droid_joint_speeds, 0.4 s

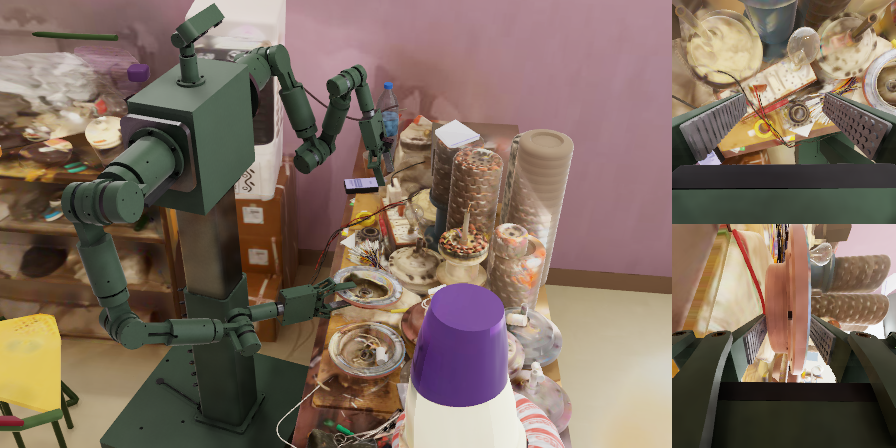R joints 103 -84 30 63 -150 -15 -104, 407 34 63, 65 74 -17, 11 13 98, 51. L joints -109 -87 109 -139 -7 139 -24, 394 424 216, 30 -3 -95, -1 -100 3, 85. Camera 910 -1475 1389, -28 78 -56, 94 34 0

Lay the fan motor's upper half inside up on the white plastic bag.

[-0.06, -0.06, 0.19, 0.18, 0.03, 0.40, -0.18, 0.29, 0.00, 0.00, 0.00, 0.00, 0.00, 0.00, 0.00, 0.00]
